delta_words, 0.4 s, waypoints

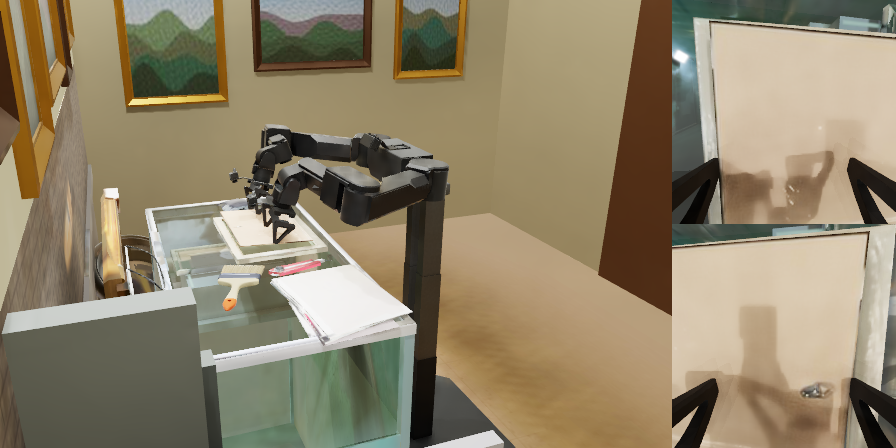R -265 654 1938, -23 94 -26, -35 17 92, 100. L -190 654 1726, -34 94 4, -35 -17 92, 100. Base. Camera 714, 0 34 94, 100 0 0

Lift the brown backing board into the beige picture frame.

R right 13 down 1 near 5 tipnear 1 ccw 2 close 1 L right 9 down 2 away 12 cw 3 close 1 B500500500
